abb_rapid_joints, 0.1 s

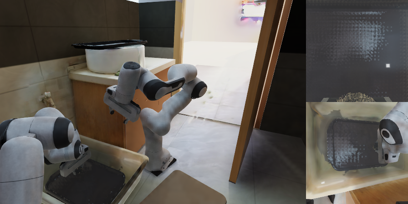R joints -15 -65 18 -151 -3 94 26, 85 -169 459, 34 -2 -94, 94 -8 34, 78. L joints 17 35 5 -112 -6 147 -3, 368 -96 63, -1 -1 -100, -2 -100 1, 31. Camera -418 477 864, 40 -83 -38, -90 -44 0
T_ROB_R: MoveAbsJ [-15.2,-64.9,17.6,-151.2,-2.8,94.3,25.6], vmax, fine, tool0;
T_ROB_R: g_MoveTo 77.6;
T_ROB_L: MoveAbsJ [17.2,35.4,5.2,-111.7,-6.4,147.2,-2.7], vmax, fine, tool0;
T_ROB_L: g_MoveTo 31.1;

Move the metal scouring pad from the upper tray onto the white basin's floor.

T_ROB_L: MoveAbsJ [12.9,31.1,5.6,-119.0,-5.7,149.7,-6.8], vmax, fine, tool0;
T_ROB_L: g_MoveTo 25.7;
